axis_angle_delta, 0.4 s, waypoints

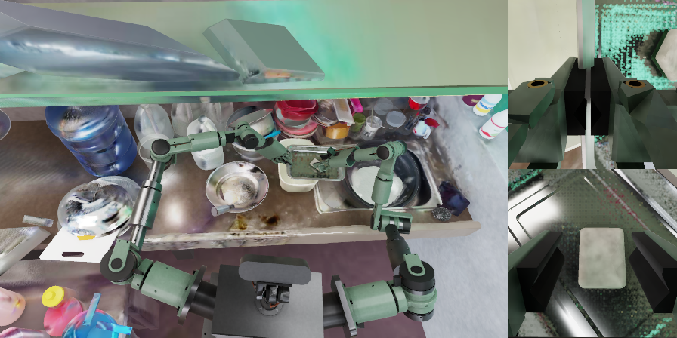R 589 -210 320, 35 51 -78, 82 -58 -1, 45. L 590 -76 291, 11 -61 -78, 4 -79 62, 2. Camera -172 48 1449, 52 2 -85, 8 -100 2

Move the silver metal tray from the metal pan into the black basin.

right position: -0.8 0.1 3.2; rotation: -0.72 -0.19 -0.66 0.1; gripper: 4.6
left position: 0.0 0.0 0.0; gripper: 0.0
